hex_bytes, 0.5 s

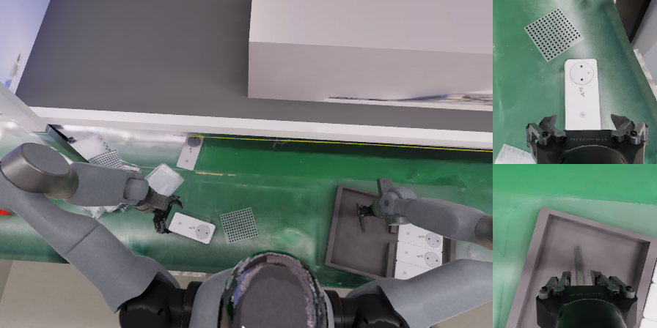R 437 1233 308, 0 99 14, 100 0 3, 34. L -242 1211 279, 30 95 -10, -34 1 -94, 93. Camera 1279, 0 92 38, 100 -1 0

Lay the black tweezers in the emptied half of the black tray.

8507FF5F87FC8057FCA99800800800800800800146
